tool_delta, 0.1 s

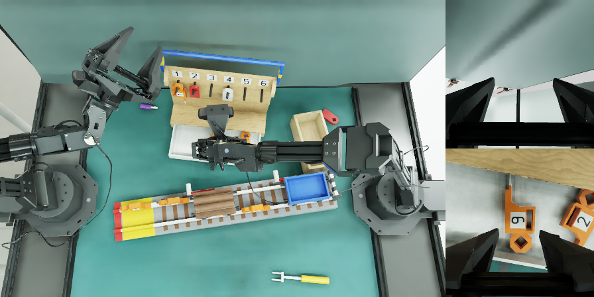R 1 988 351, -2 92 40, 100 -1 7, 46. L -141 567 411, 51 -39 76, -61 -79 1, 66. Camera 1035, 1 94 33, 100 -1 0

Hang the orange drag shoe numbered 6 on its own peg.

R501500504500500500501 L500500500500500500502
